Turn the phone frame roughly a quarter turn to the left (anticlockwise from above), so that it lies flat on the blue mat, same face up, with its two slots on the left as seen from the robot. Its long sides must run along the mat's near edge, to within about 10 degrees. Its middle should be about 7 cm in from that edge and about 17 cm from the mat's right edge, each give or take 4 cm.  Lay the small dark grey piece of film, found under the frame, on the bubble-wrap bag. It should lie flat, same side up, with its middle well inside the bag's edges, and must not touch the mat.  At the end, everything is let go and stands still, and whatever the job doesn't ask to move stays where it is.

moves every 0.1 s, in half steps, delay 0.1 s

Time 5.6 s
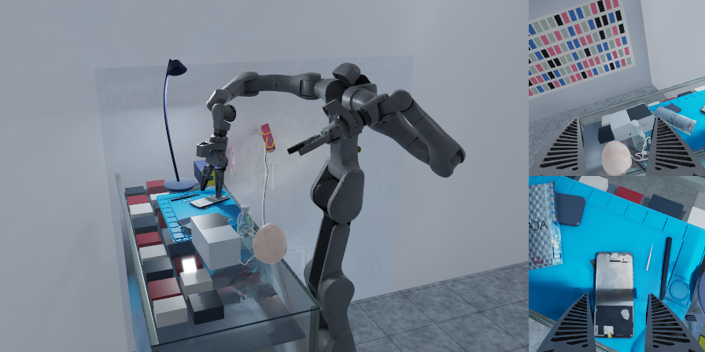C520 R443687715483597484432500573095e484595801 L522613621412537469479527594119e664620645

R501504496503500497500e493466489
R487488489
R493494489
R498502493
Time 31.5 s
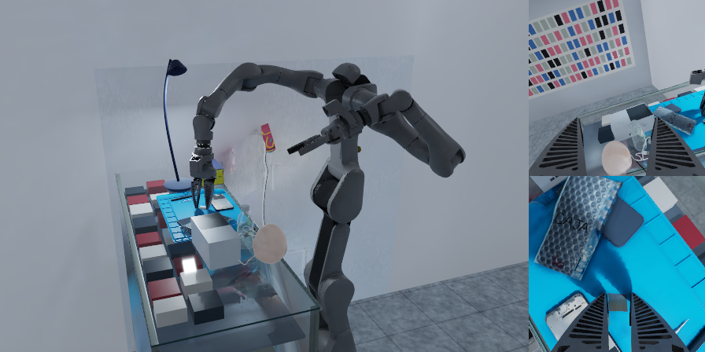C520 R437694694496598483403500525037e482581768 L522613621412537469479527594119e664620645

R502502501500500500495
R502502501500500500495
R504502499500500500494
R504498501501500498494
R504496499499500497494
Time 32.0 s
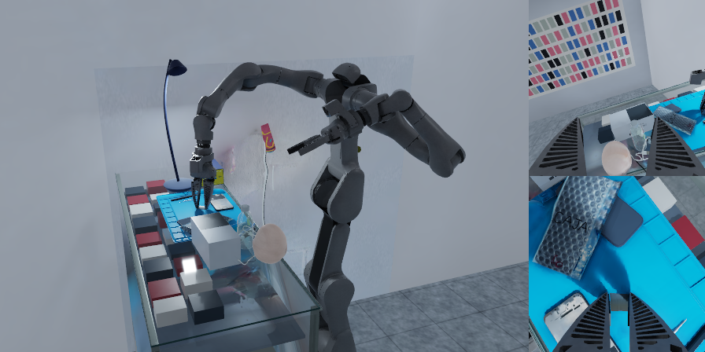C520 R437694694496598483403500525030e482581769 L522613621412537469479527594119e664620645

R499496502500500500494
R499498502500500500495
R498496499500500500495
R497496501500502500507
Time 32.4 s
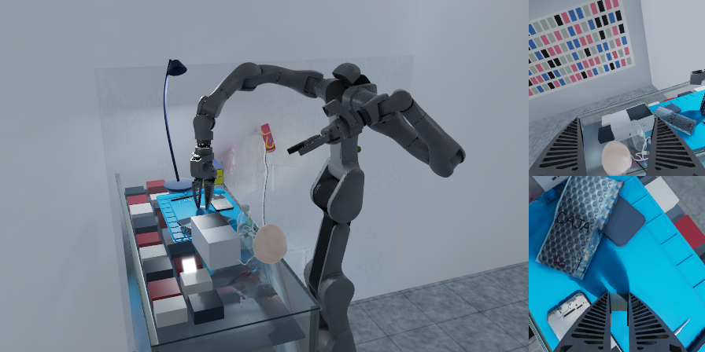C520 R438694694496598483403501525028e481581769 L522613621412537469479527594119e664620645

hold
hold
hold
hold
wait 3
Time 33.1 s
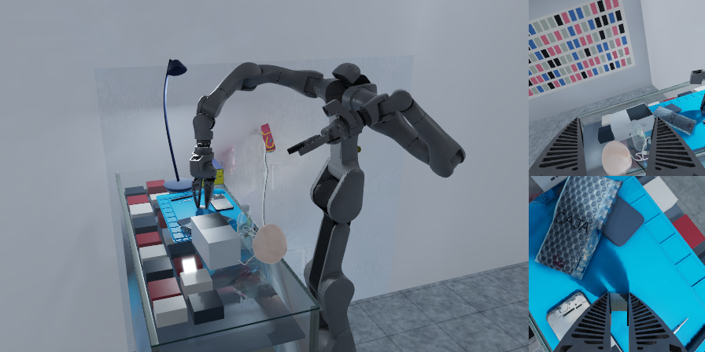C520 R438693694496599483403501526028e482581769 L522613621412537469479527594119e664620645

R501498498
R501496498
R500492500
R500490500
R503494499
R505500498
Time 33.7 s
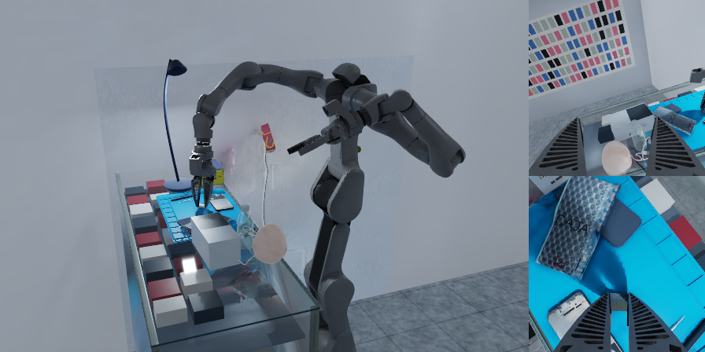C520 R437692694496598483403500526028e482580769 L522613621412537469479527594119e664620645

R504502499
R504502499
R504502499
R504502499
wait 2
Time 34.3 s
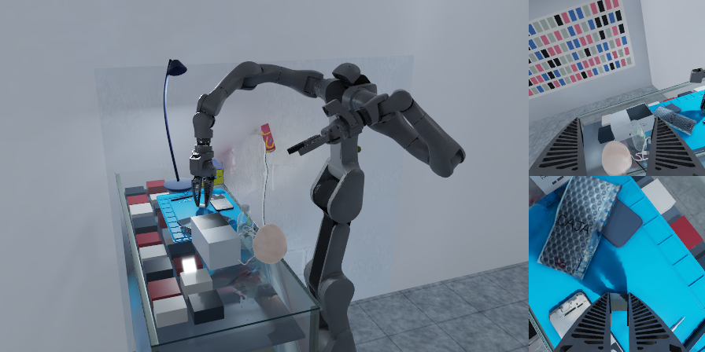C520 R438692694496598483403501526028e482580769 L522613621412537469479527594119e664620645

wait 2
R501490498
R501482498
R506472477
R512466455497500501500
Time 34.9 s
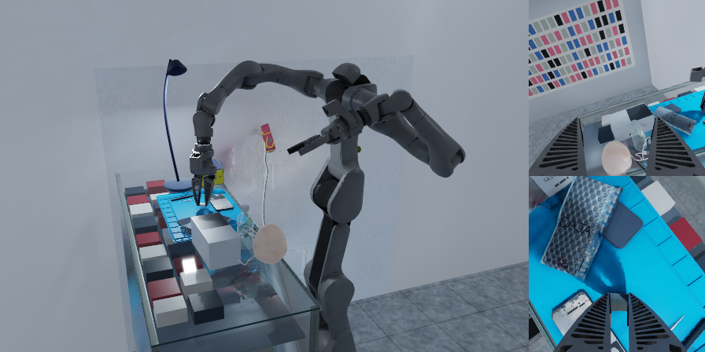C520 R438689693496598483403501526028e482579767 L522613621412537469479527594119e664620645

R510474455
R504488470
R506494472
R508496473
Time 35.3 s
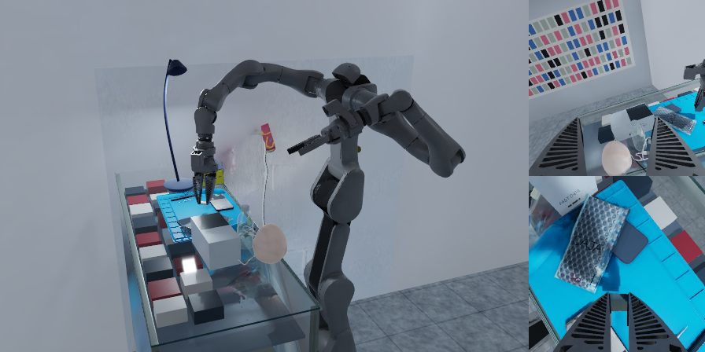C520 R440685685496598482403501526028e483578763 L522613621412537469479527594119e664620645

R508496473499498502500
R510496472
R508496473
R505498480
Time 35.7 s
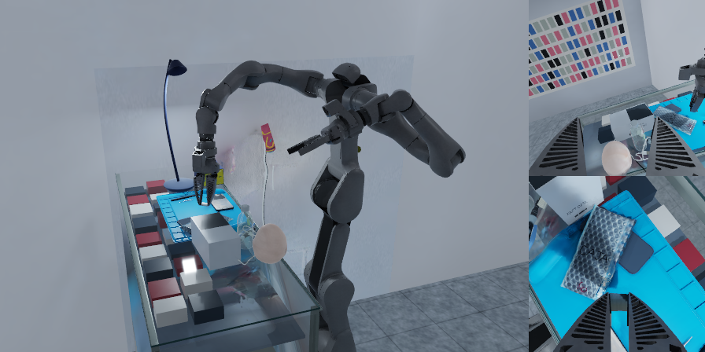C520 R442684679495598481403500525028e484578758 L522613621412537469479527594119e664620645

R507500479
R509502476498500499500
R510504472
R508504471
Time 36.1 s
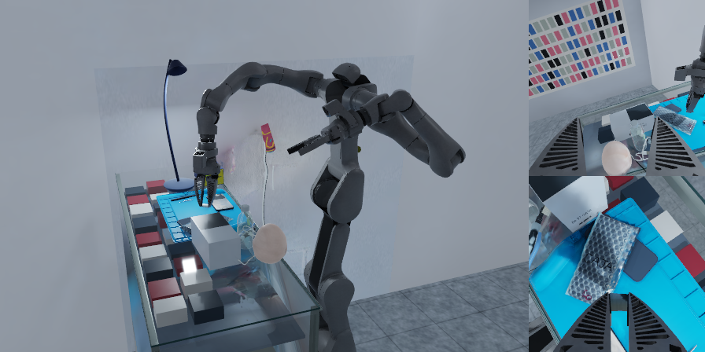C520 R443684675495598480403500525028e485579754 L522613621412537469479527594119e664620645

R511502470499500502500
R510502472
R508504477
R507504479
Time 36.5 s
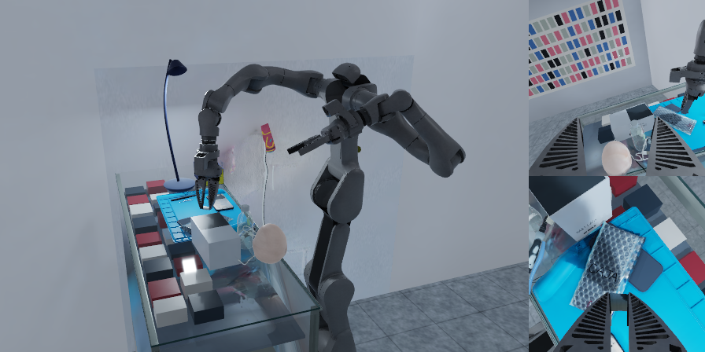C520 R445684669494598480403500525028e487581750 L522613621412537469479527594119e664620645

R507504481
R503506484
R503508486e506500489
R502508488499500502500e505500491
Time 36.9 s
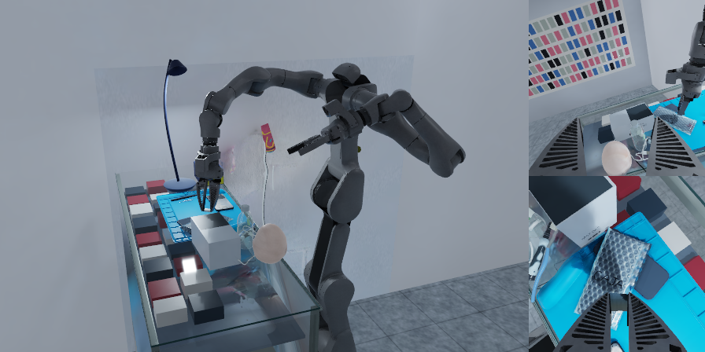C520 R446685666495598480403500526028e489583746 L522613621412537469479527594119e664620645

R500500481e502500494
R501502485
R498504489
R501506490
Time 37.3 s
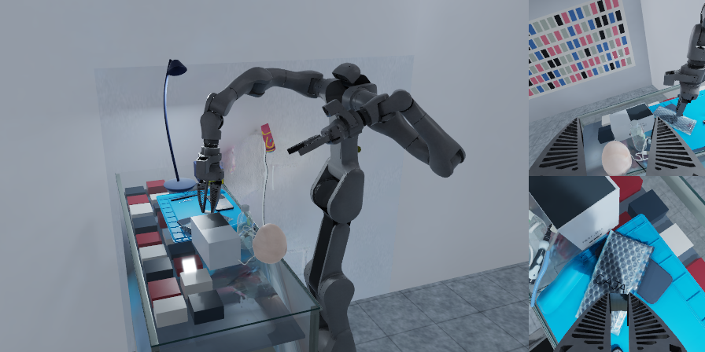C520 R447685663494598479403500526028e490583745 L522613621412537469479527594119e664620645

R499506491
R498506493
R497506497
R496506499
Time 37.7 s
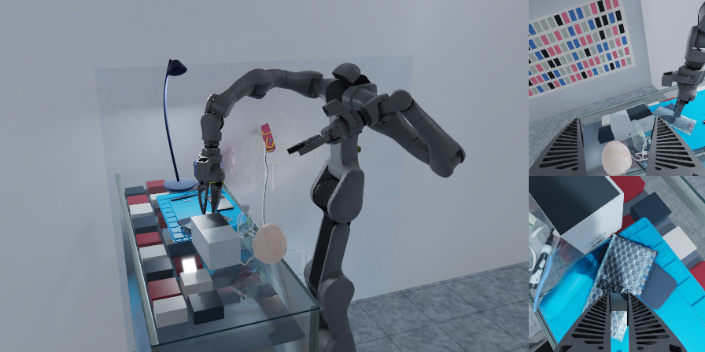C520 R448686661495598478403500526028e491584743 L522613621412537469479527594119e664620645

R496504501
R496504501
R496506501
R498506499
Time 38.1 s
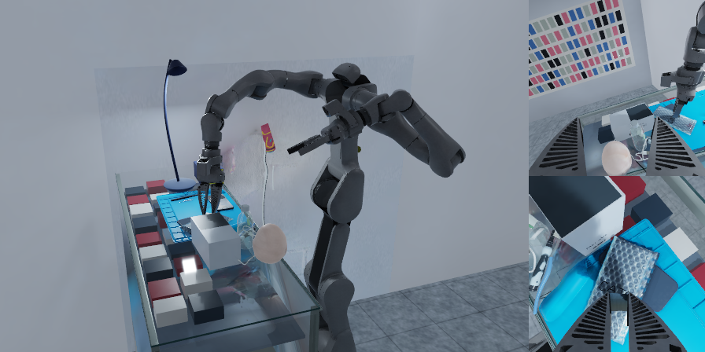C520 R448686660495597478403500525028e492585741 L522613621412537469479527594119e664620645

R498506499
R497504501
R496504501e499500502
R496506501
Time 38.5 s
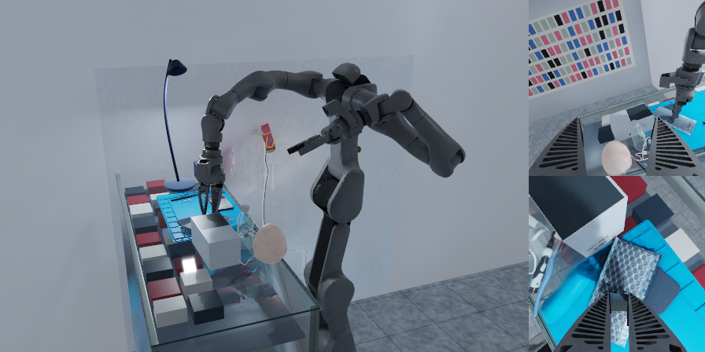C520 R448687660495598480403500526028e493586740 L522613621412537469479527594119e664620645

R499500491e499502502
R499500491e497502503
R499500496e496502505
Re495502509
